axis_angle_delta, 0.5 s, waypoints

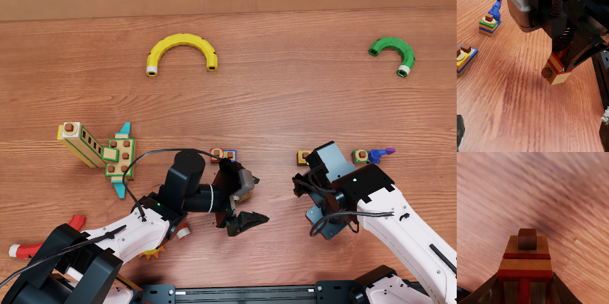R 159 -176 83, -2 0 -100, 61 -79 -1, 31. L 197 -32 115, 3 -93 -35, -94 -14 31, 92. Camera 19 24 908, 34 1 -94, -2 -100 -1

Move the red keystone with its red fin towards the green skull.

right position: -0.4 0.4 -2.2; rotation: -0.17 0.08 0.98 3.4; gripper: 0.0
left position: 0.0 0.0 0.0; rotation: 0.36 0.73 -0.58 0.1; gripper: 9.2
